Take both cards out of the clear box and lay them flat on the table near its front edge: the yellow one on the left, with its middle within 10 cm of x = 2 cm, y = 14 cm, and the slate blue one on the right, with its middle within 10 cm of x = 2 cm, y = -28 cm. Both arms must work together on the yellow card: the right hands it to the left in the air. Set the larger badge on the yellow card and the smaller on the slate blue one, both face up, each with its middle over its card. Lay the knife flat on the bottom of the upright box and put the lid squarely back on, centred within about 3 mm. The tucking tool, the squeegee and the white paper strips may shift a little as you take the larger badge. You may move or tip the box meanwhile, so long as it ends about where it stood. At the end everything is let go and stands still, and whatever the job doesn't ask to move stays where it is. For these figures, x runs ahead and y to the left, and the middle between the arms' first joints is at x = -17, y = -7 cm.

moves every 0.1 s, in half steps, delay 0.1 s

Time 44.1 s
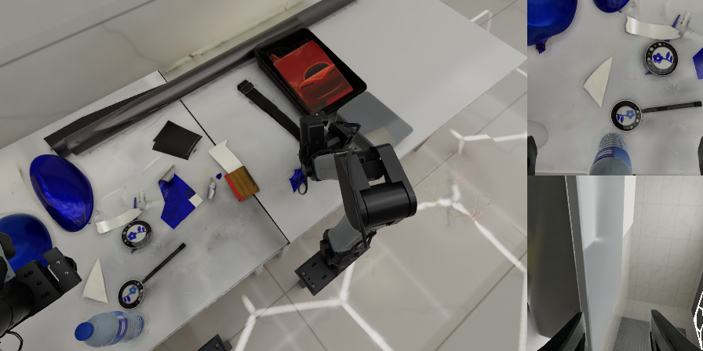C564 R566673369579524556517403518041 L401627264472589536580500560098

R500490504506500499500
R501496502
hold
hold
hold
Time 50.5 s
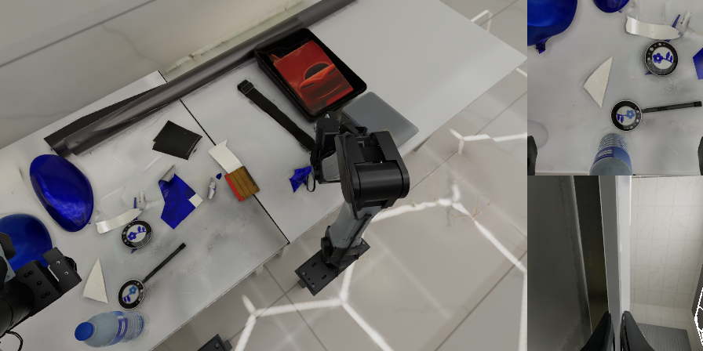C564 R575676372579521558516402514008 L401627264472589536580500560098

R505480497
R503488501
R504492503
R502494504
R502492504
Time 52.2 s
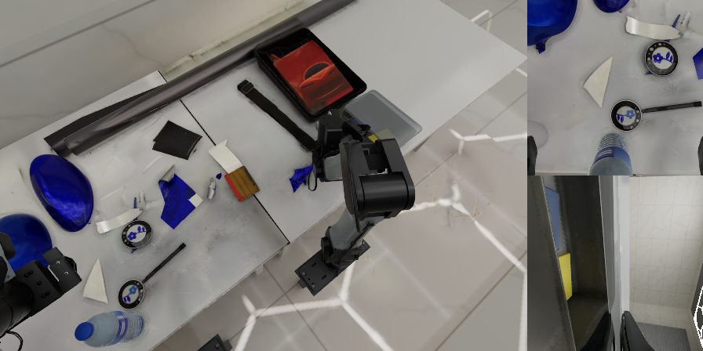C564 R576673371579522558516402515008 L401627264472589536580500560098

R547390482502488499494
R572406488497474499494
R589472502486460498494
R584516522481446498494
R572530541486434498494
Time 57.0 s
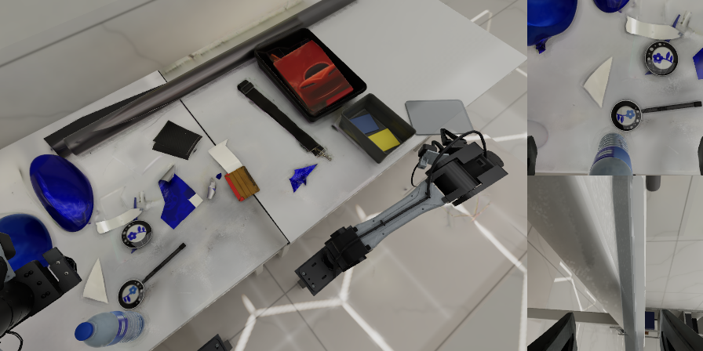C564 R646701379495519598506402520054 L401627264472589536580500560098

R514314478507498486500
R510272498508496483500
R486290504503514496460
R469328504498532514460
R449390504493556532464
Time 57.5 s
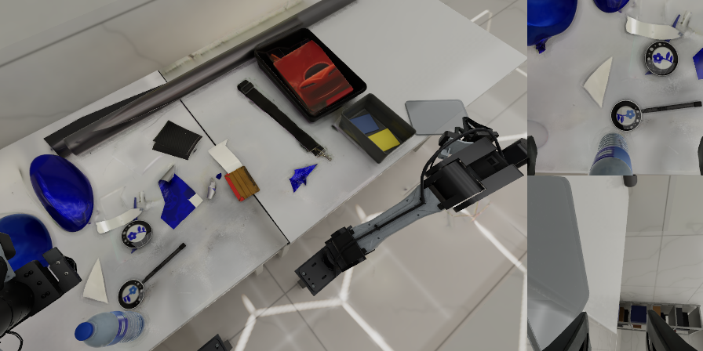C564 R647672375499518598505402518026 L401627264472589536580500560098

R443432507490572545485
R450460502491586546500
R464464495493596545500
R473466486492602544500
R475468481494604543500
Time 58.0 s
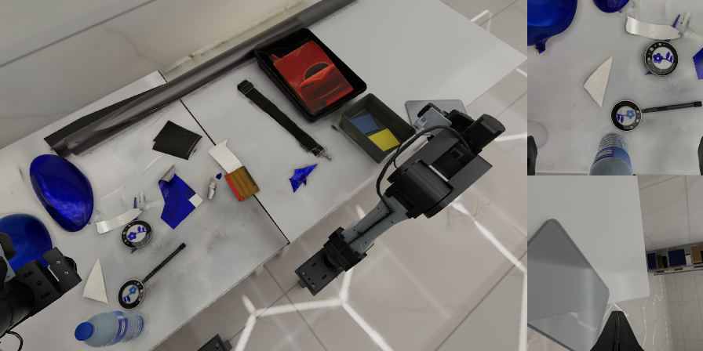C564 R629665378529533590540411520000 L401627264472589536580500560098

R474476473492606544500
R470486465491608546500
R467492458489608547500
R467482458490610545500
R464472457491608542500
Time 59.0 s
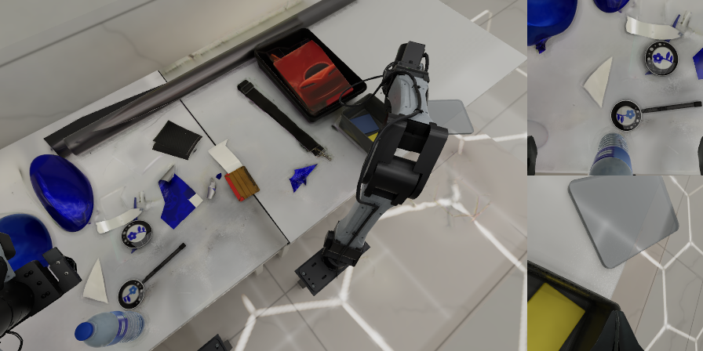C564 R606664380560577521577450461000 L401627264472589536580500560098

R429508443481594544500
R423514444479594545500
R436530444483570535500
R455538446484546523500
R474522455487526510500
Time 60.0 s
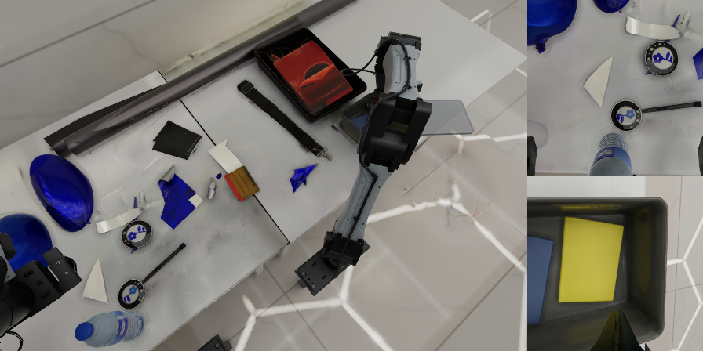C564 R593672374536592483555465424000 L401627264472589536580500560098

R500494491
R501494493
R500494496
R501494497
R502494499
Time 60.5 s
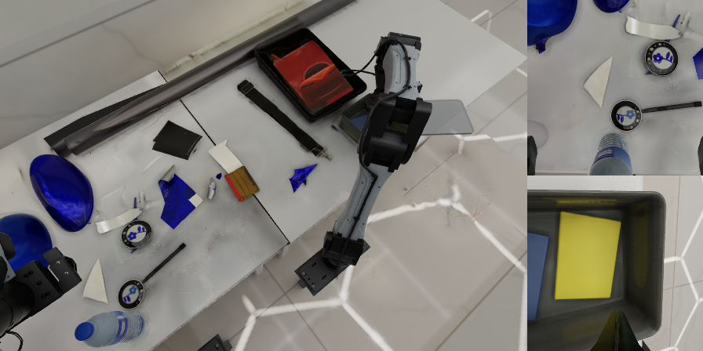C564 R592672373535592482555464425000 L401627264472589536580500560098

R502494499
R503494501
R503494501
R503496501
R501496502
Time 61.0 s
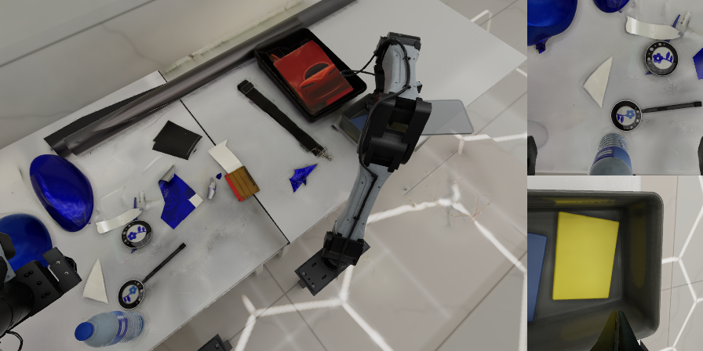C564 R592672373536591481555463425000 L401627264472589536580500560098

R501496502
R501496502
R501496502
R501496502
hold
R501496502
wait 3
R517516494
R536536487
R542562476
R545578470
R539582475506498499500
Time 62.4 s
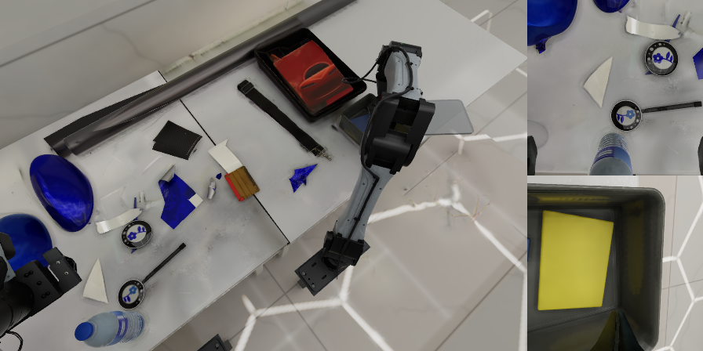C564 R595678369535591479555461426000 L401627264472589536580500560098

R533580486510496498500
R529568500514496496500
R525558506514498496500
R522542509512498497500
R518534509510500498500
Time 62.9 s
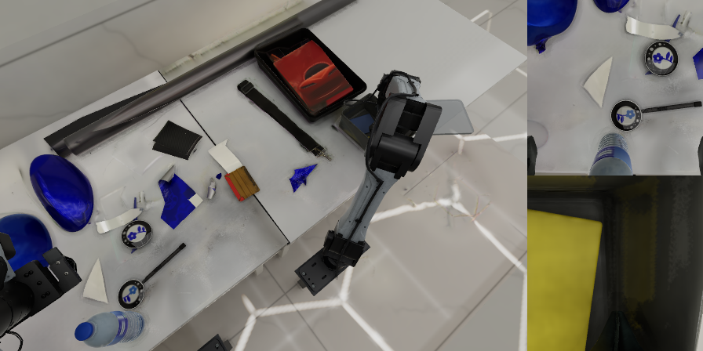C564 R599693364535591479556462427000 L401627264472589536580500560098

R513530505507500497500
R509530500
R507526497
R506520499
R507518497
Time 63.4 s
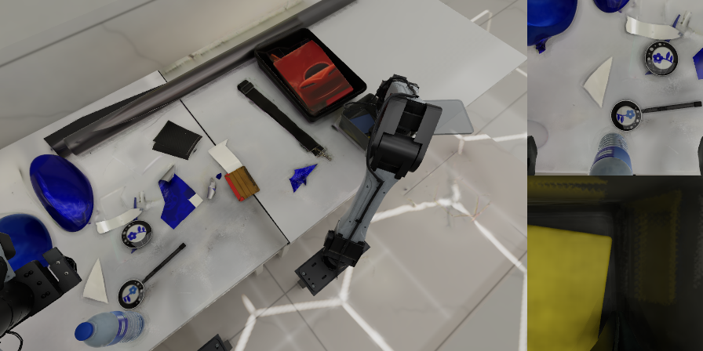C564 R600696365537591483556464425000 L401627264472589536580500560098

R506516495
R501516497
R496514502
R493514508
R492512511
R494512510
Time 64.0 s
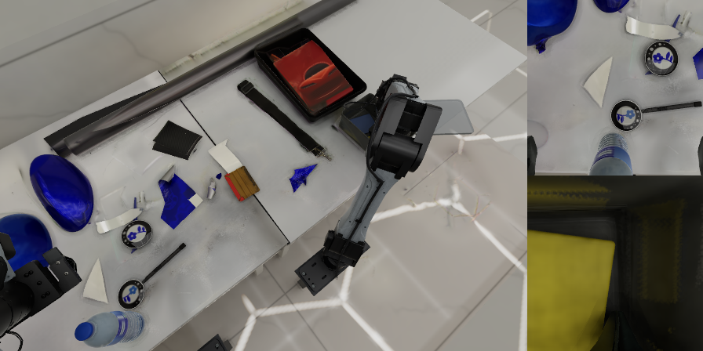C564 R601696366537591484556464425000 L401627264472589536580500560098

R494518505
R496524497495502503500
R497524495493502503500
R497524495495502503500
R498524496495502503500
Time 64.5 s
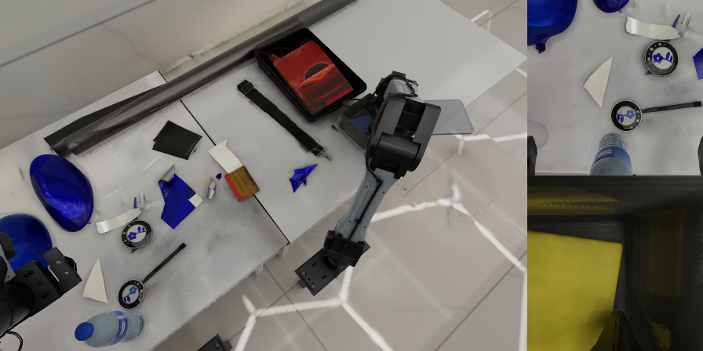C564 R600695367538591485556465425000 L401627264472589536580500560098

R498522496
R499514498
R498510501
R496508502
R496506502
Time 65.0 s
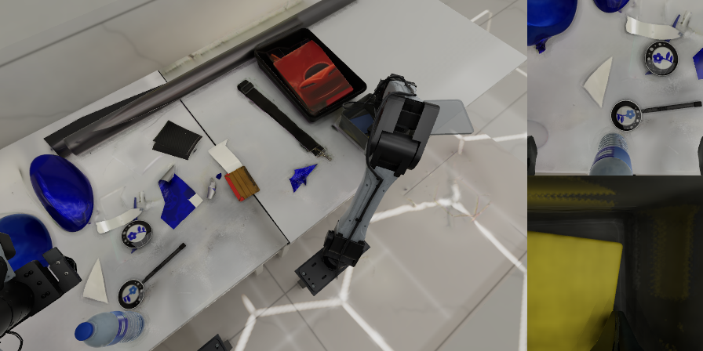C564 R600697366538591482555462426000 L401627264472589536580500560098

R495506503
R495506503
R496506502
R496506502
R496506502
R498504501
R498504501
R498504501
R498504501
R497504499
R497504499
R497504499
R497504499
R496506500
R495506503
R495506503
R496506502
R496506502
R496506502
R496506502
R496506502
R495506503
R496506502
R496506502
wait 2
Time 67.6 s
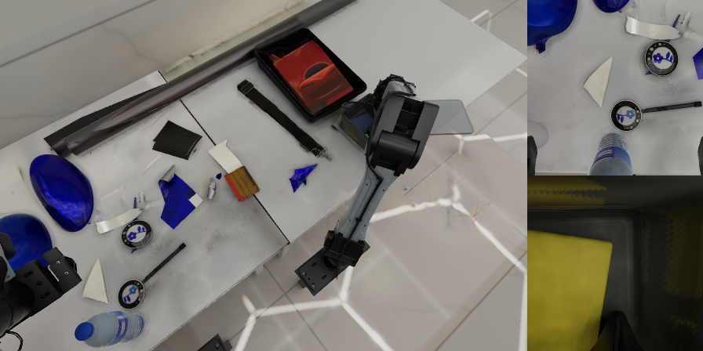C564 R600698367537591483556464425000 L401627264472589536580500560098

R502498495
R505498491
R505490491
R506484488
R505470491
R503454496
R489444510510500511500
R482434522518502520500
R476440529528504531532
R472446535535504537532
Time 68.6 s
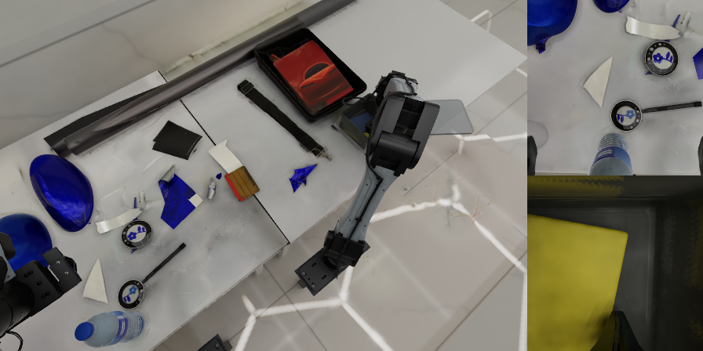C564 R596697370527595487559473423005 L401627264472589536580500560098

R478458528533504533540
R478468528531502528530
R486474522522498514540
R497480512515498504527
R504482505509498496512
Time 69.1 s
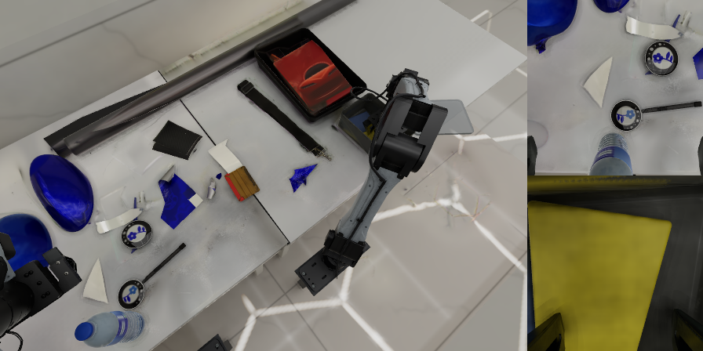C564 R592697374506600501558498418074 L401627264472589536580500560098

R508486498506498493500
R509484496503498492500
R508484494503498492500
R508484494501498493500
R508484494501498493500
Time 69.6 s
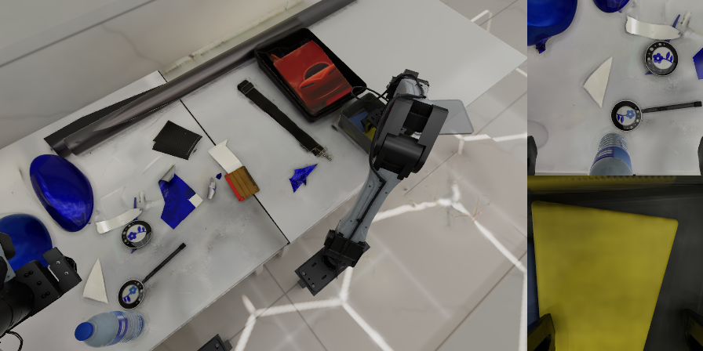C564 R591697375504600504558500418080 L401627264472589536580500560098

R508484494501498493500
R510484493500498491500
R510484493500498491500
R509484491500498491500
R504474505500498491500
R497464517498498492500
R500472518498498492500
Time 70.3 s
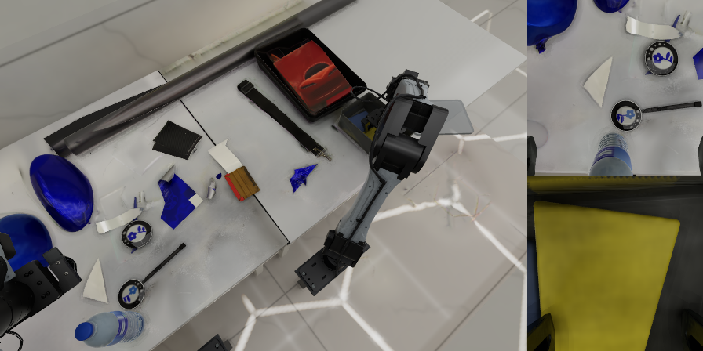C564 R591697376504600504558501419080 L401627264472589536580500560098

R502482513500498491500
R507486497498500492500
R514482491498502490500
R514482491498502490500
R514482491498502490500
R514482491498502490500
R514482491498502490500
R514482491498502490500
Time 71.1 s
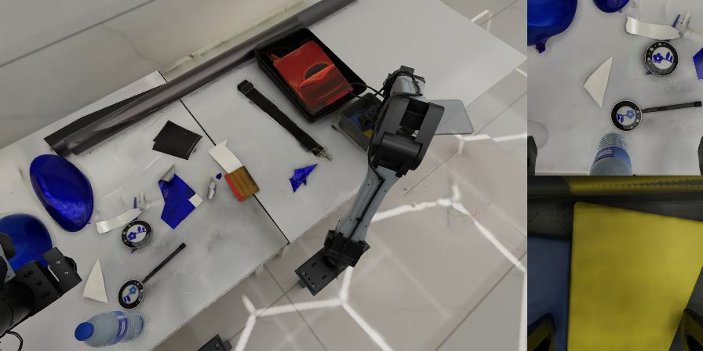C564 R589697379503600505560502420080 L401627264472589536580500560098

R512482492498502492500
R509482496499502494500
R505484497
R504484500
R503484501
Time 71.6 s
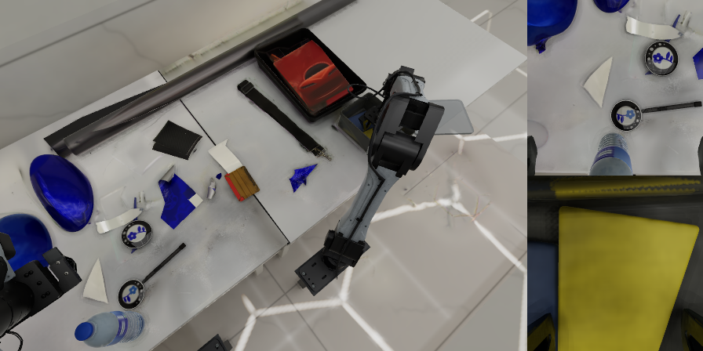C564 R591697377506600503559499419080 L401627264472589536580500560098

R502486504
R501488506
R501494506
R501498506
R500500504
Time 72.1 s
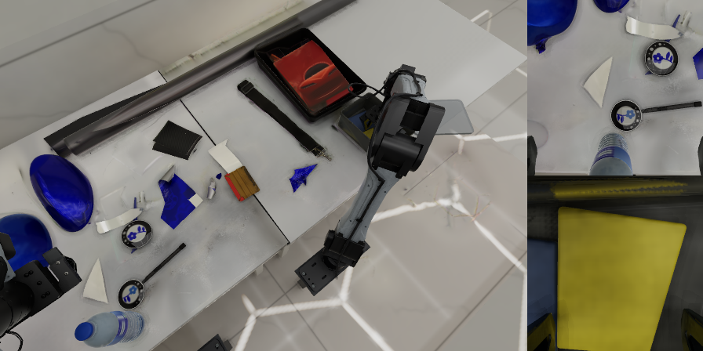C564 R591695377508600504559498419080 L401627264472589536580500560098

R500498504
R500500504
R500500504
R500500504
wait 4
R494496510509500505460
R489488519517500508460
R481486531527500511460
R477488535534500515460
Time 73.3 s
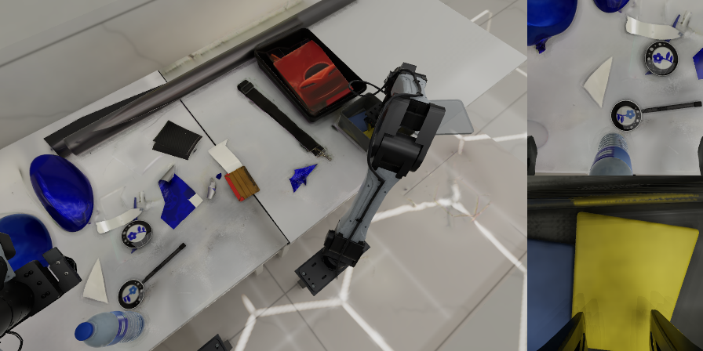C564 R590694380506599509559504419037 L401627264472589536580500560098

R474496539536502516467
R474500543537502518491
R480512536531502514500
R487518528525500510500
R493516519517500508500
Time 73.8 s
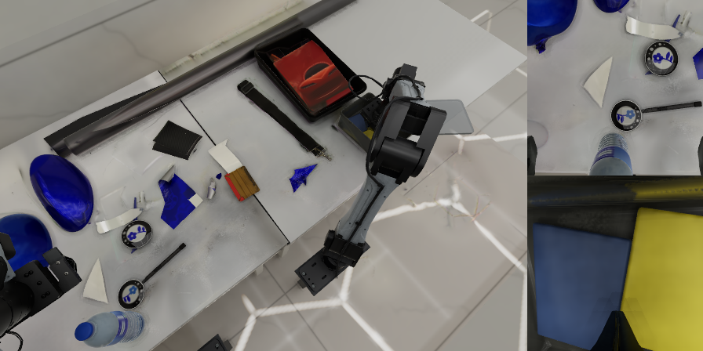C564 R586693385498597526557522421000 L401627264472589536580500560098

R499510512511500504500
R503504507505502502500
R502506499
R503506496
R503506496
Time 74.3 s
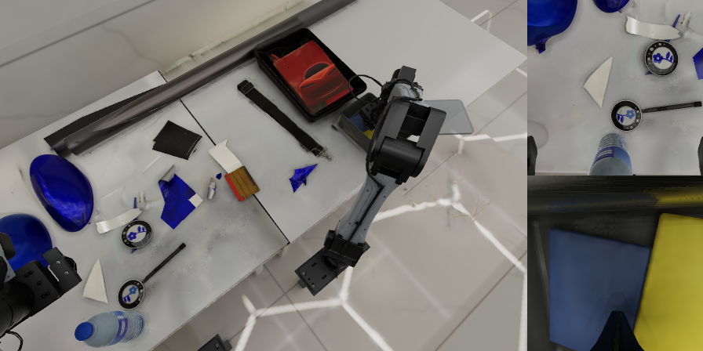C564 R585694388496595532557529423000 L401627264472589536580500560098

R502506495
R502508495
R500506496
hold
hold
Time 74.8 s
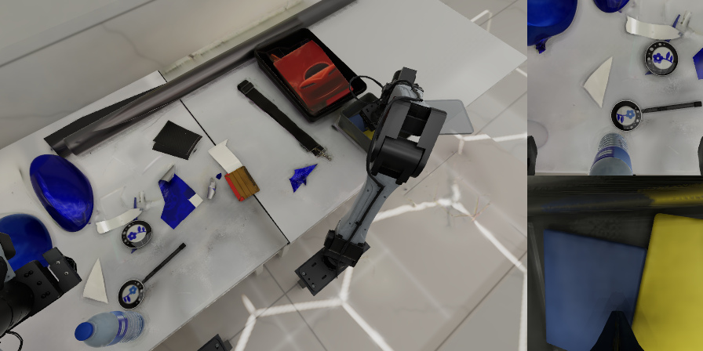C564 R585695388495594532556529423000 L401627264472589536580500560098

hold
R499504498
R501506497
R499512498
R500514500
R500516500
R500518500
R500518500
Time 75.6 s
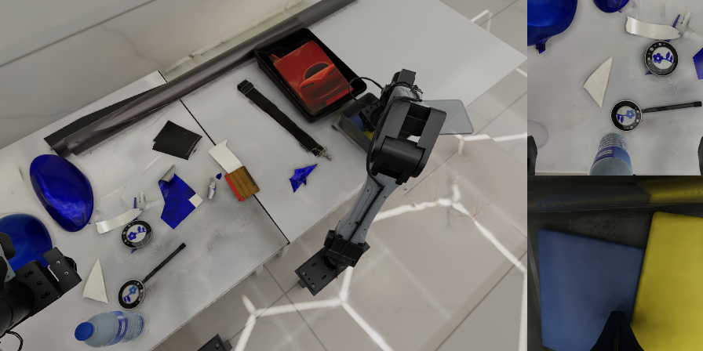C564 R585696387496594533556529423000 L401627264472589536580500560098

R500516500
R500514500
R500514500
R504514494
R507514488
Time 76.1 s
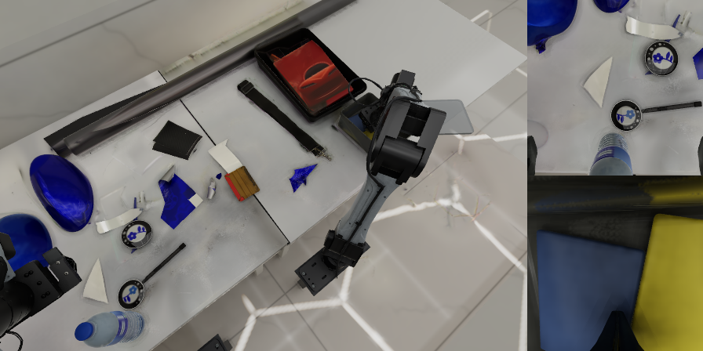C564 R585697388496594534556530423000 L401627264472589536580500560098

R513514481
R515514475
R513514476
R509514478495498498500
R505514482492498497500
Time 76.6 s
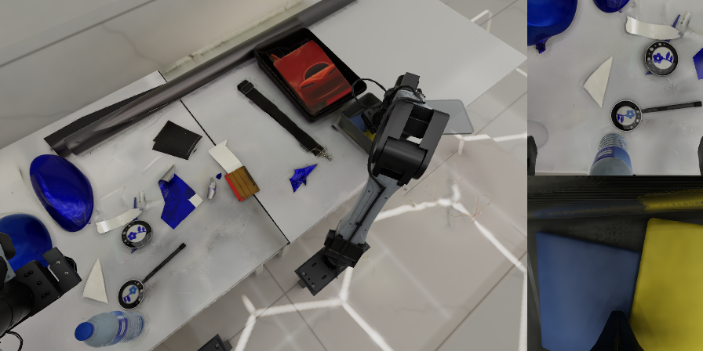C564 R586697387494593536555533423000 L401627264472589536580500560098

R505514482492498497500
R503514483492498497500
R503514483492498497500
R503514483492498497500
R503512483492498497500
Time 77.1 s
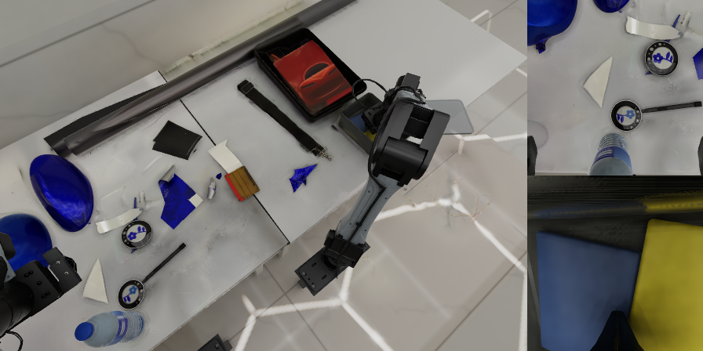C564 R586697387494593537555534424000 L401627264472589536580500560098

R504512485492500497500
R504512485493500499500
R503512488493502499500
R506510484493502499500
R507510481493502499500
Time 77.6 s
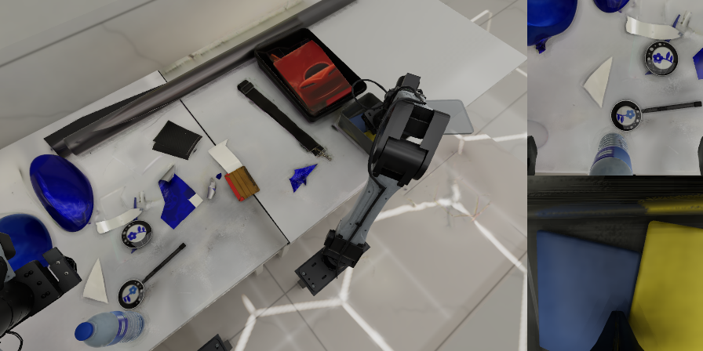C564 R587697387494593536557533425000 L401627264472589536580500560098

R507510481493502499500
R504510485494502501500
R499510489
R495508494
R495508494
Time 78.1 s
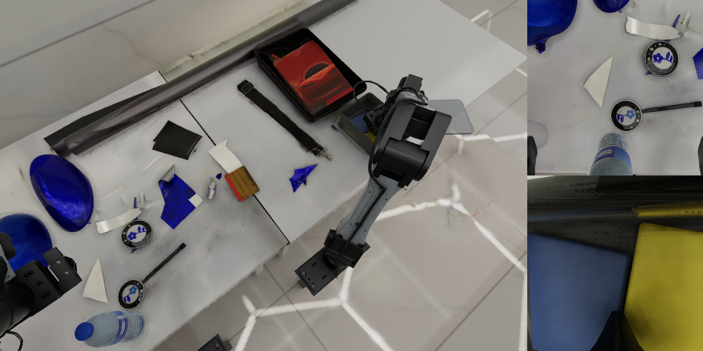C564 R588697385496593535557531424000 L401627264472589536580500560098

R495508494
R495508494
R495508494
R498510490
R498510487
R499510489
R499510489
R498510490
R498510490
R498510490
R498510490
R498510490
R498510490
R497508493
R495508494
R496500495
R494496496
R496480495
R496466495
R504456485488500497500
R513442485483500492500
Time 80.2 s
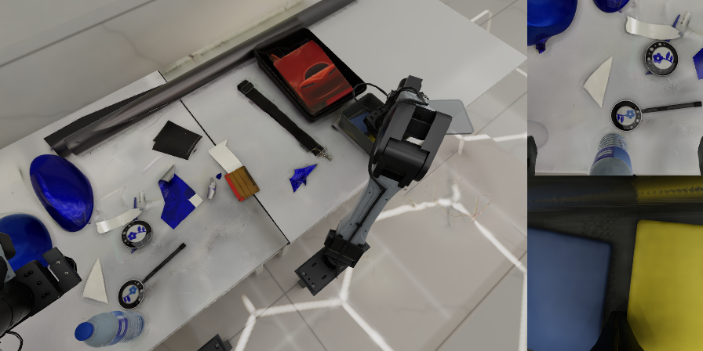C564 R588697381496596529556526422000 L401627264472589536580500560098

R519444484475498485533
R527454487471496481533
R521478492474496482540
R514500493478496486529
R502508504489496492540
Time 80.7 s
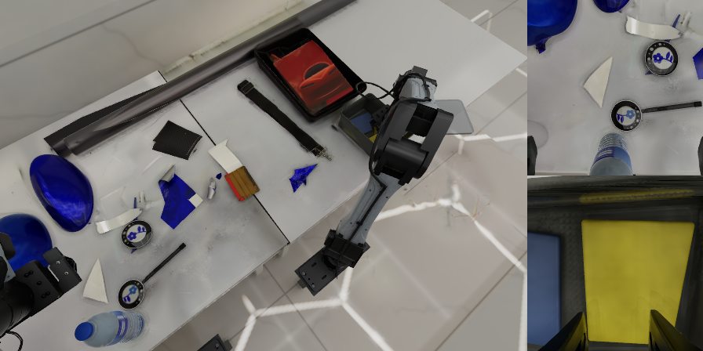C564 R593693373504600506557503418048 L401627264472589536580500560098

R500506524502496495527
R502500537511496495512
R501500539514496498500
R500498542516496497500
R498496543517496499500
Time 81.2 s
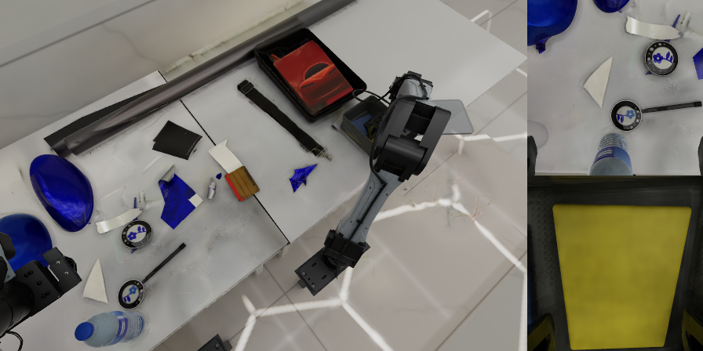C564 R593696370507600498558494419081 L401627264472589536580500560098

R498494543517496499500
R498492543517498499500
R498492543517498499500
R498492543517498499500
R496492537515498499500
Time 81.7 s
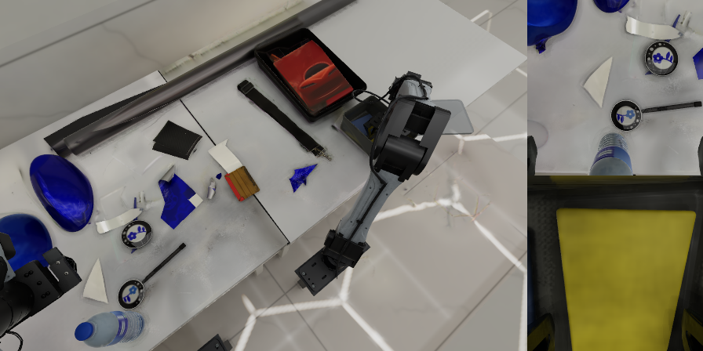C564 R593696371507600499558495419081 L401627264472589536580500560098

R497492530512498501500
R497492521508500503500
R500494513
R502494508
R501496502
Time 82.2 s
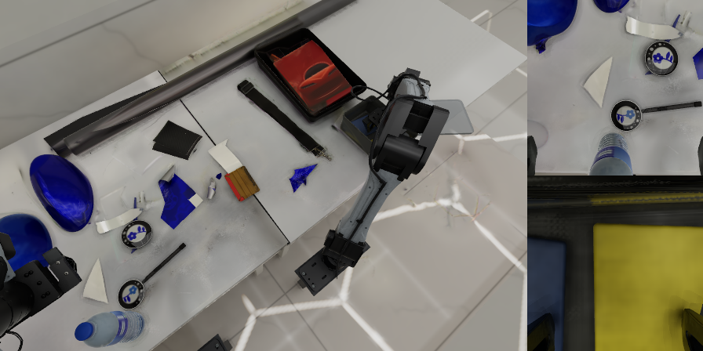C564 R593696375507600505559500419081 L401627264472589536580500560098

hold
hold
hold
hold
hold
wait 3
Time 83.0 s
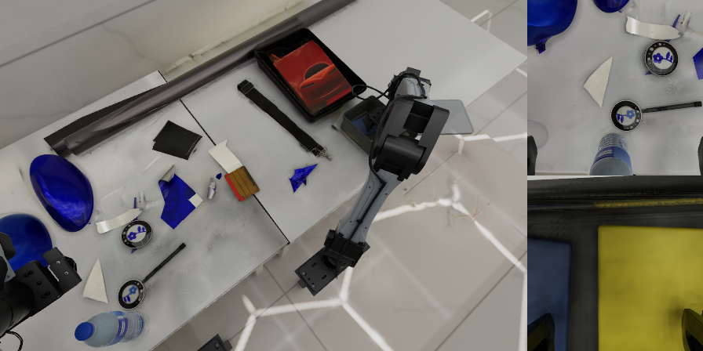C564 R593695375507600505559500419081 L401627264472589536580500560098

hold
hold
R508494489494500492460
R515486480489498485460
R523480469484498476460
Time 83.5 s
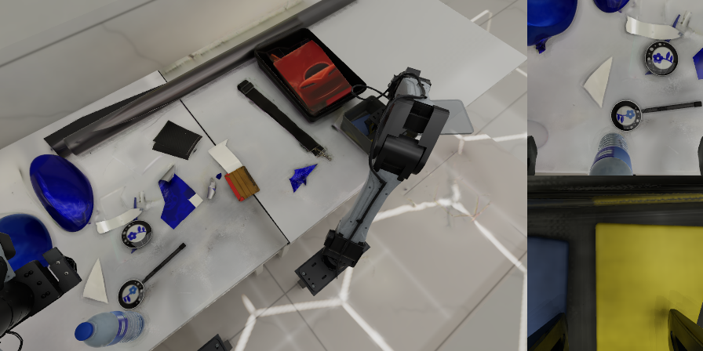C564 R593695375507600504559499419053 L401627264472589536580500560098

R527476463480498472460
R530480460479496470466
R530484460479496470490
R530490460481496469500
R528498456480496472500
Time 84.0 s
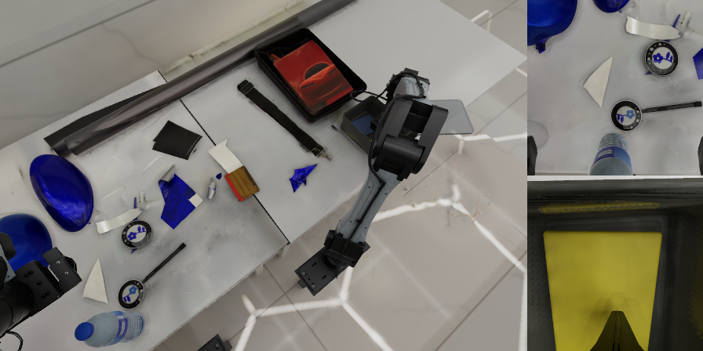C564 R598694369521598493558482421000 L401627264472589536580500560098

R526500457482496471500
R528498465485496472500
R521492479492496477500
R515486489497496484500
R508486494499496489500
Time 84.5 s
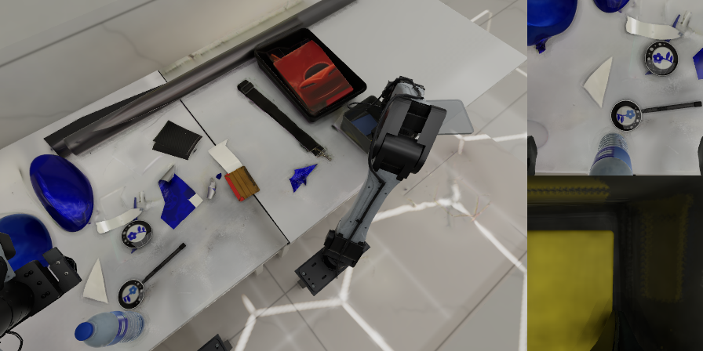C564 R601697363532593482555467424000 L401627264472589536580500560098

R506486495498496492500
R505486496498496492500
R503486496499496494500
R501488497500496496500
R501488497
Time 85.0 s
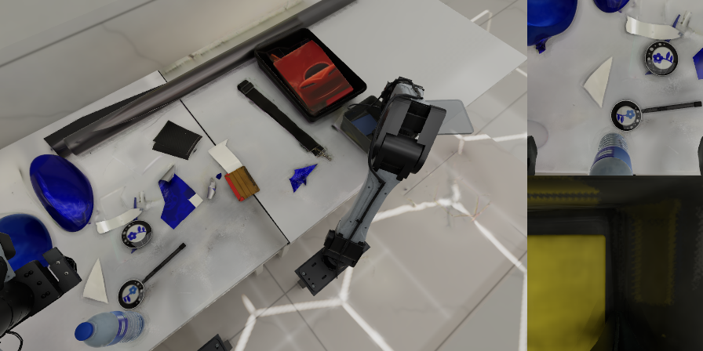C564 R602697362534592481555464425000 L401627264472589536580500560098

R503488501
R501492502
hold
hold
hold
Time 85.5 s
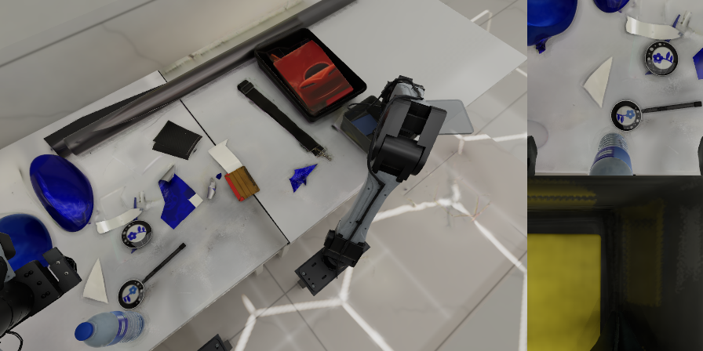C564 R602695362536592482555464425000 L401627264472589536580500560098

R500506500
R499510498
R499512498
R501516497
R502514499
R503514501
R501512502
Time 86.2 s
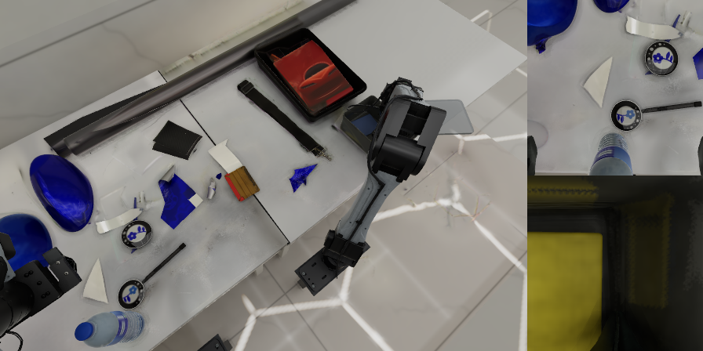C564 R602696362536592483555464425000 L401627264472589536580500560098

R500512500
R500512500
R497512499
R496510502
R495510504
R494510505
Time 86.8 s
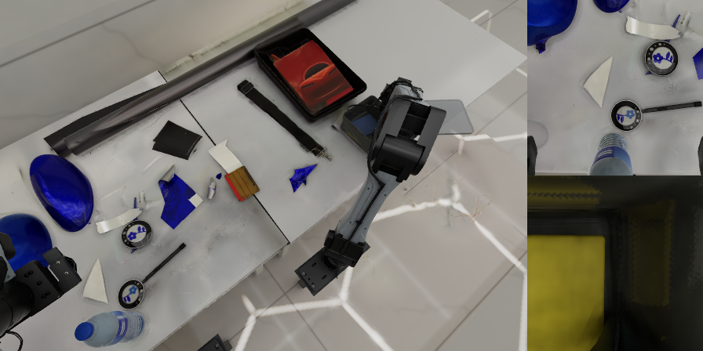C564 R602696362537592483555464425000 L401627264472589536580500560098

R493510508
R493510508
R495510509
R497510508
R496510506
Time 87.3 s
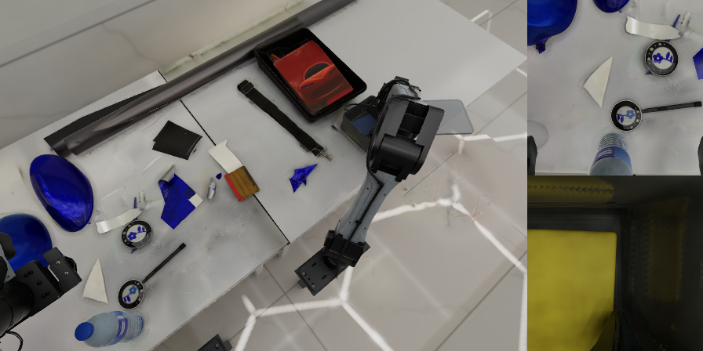C564 R601696364537592484557465426000 L401627264472589536580500560098

R497514504
R496516502
R498516501
R498514501
R498514501
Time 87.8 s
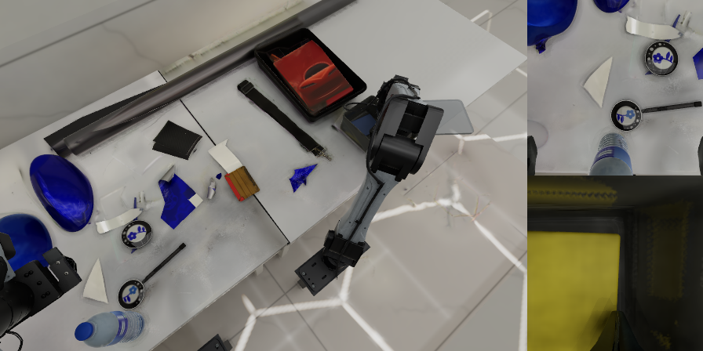C564 R601696364537592485556465425000 L401627264472589536580500560098

R498512501
R499508498
R499508498
R499508498
R499508498
